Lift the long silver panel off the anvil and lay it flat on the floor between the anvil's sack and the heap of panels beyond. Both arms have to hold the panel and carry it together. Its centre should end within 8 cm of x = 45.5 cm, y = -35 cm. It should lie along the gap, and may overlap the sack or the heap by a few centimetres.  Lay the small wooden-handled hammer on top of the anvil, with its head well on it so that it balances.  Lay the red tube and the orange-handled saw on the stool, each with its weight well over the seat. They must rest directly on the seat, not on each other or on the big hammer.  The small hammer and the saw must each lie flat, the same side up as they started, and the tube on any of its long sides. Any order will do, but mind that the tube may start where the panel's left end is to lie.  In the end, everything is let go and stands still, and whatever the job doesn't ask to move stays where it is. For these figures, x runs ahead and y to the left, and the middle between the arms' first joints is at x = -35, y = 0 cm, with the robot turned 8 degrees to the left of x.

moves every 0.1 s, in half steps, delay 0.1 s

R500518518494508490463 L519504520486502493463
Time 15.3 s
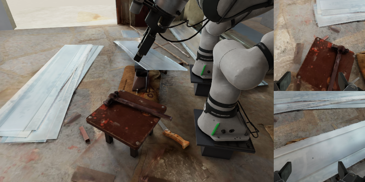C538 R525572549453588509517499599089e669523513 L498572398453588508515500599089e649525396

R501538536486516478463 L540506541470502488463
R498546547481520474466 L553504551465502486466
R494540546482520476477 L552504544468504487476
R500538542483520479487 L551510542472508489485
R502540543483520479500 L551510546471508491494
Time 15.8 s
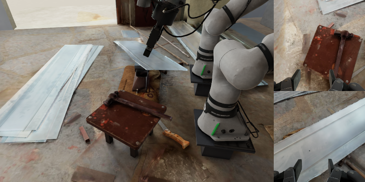C538 R526584559473596502534508594052e655511515 L510575408463592485522525594052e652529398

R499542544484520482500 L556512542471510491500
R499542544483520483500 L553514538471512491500
R500542542483520485500 L554516536475512493500
R500542542482520487500 L556516535476512495500
R497542543483520490500 L559516534478514496500
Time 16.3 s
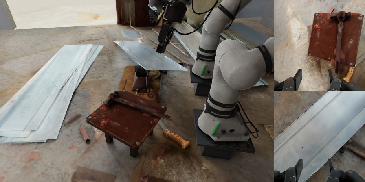C538 R526595570487599490553515583052e638502520 L524578418467588466535545582052e655533393

R500542542482520491500 L559520534478516496500
R501540545481520493500 L559524530478518499500
R501542545480518495500 L558524527480518500500
R500542542480516500500 L559526525481518502500
R500542542479516503500 L559526525481518502500
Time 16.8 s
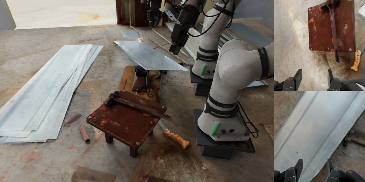C538 R527607581489596475568525569052e621498528 L539584426462581455549559564052e657540382

R502542543477518507500 L560528524483518503500
R501544545476516509500 L561530520485520504500
R501544540474514514500 L560530517484520506500
R499540539471514515500 L560532517485520508500
R503540541474516519500 L559532515486520511500
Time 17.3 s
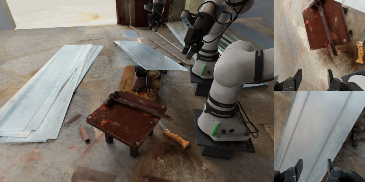C538 R528618592475587457575545549052e604499537 L554591432449571451556570544052e655546367

R502542543475516519500 L558532514486520511500
R502546543479518521500 L558534512486520511500
R502546543482520520500 L558534514486522511500
R502544543484520519500 L558536518485522513500
R503542541485520522500 L557538520485522513500
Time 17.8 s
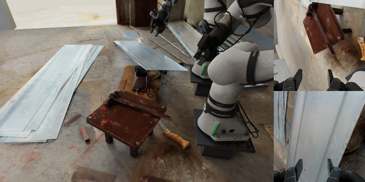C538 R530630602453571448572565525052e586506549 L569599436432558455555581522052e650550355

R502544543487522523500 L552540525485524513500
R502548543487522523500 L549542527486526516500
R501548540489522524500 L541544535485528517500
R501546545491522524500 L536546537485530517500
R502546543491522524500 L524546547487530518500
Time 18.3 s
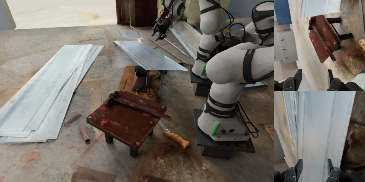C538 R531642613429554454559581503052e577518564 L580610444415541468545589497052e648550352

R503544541490520526500 L516546550488530521500
R502548543492520527500 L501544554490528522500
R504548544494522528500 L493542557492528521500
R503546541494522528500 L484536559494526522500
R503544541494522528500 L478534556496524522500
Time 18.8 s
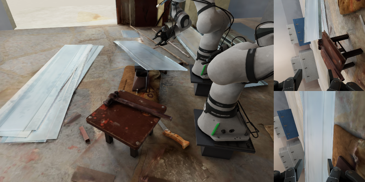C538 R533654624411531467537592486052e577534581 L581620458403522490523595479052e653555356

R502542538494518526500 L472530551498520519500
R503536532495514524500 L473524543499516513500
R501526527496510518500 L478516534499512511500
R499514517498506510500 L490508517499506506500
R499510513498504508500 L491508515499506506500
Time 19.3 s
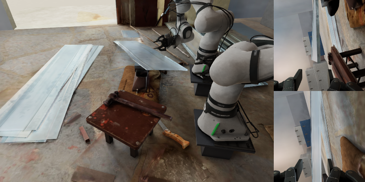C538 R534662631403513478518596478052e582549592 L575625467400509503508597475052e658564359

R497510512500506509500 L491508515500506504500
R503516512499506511500 L485508517500506504500
R505514509498506510500 L487506514500504504500
R499508511498504508500 L491508514e505522504
R498508510499504506500 L492506512500504504500
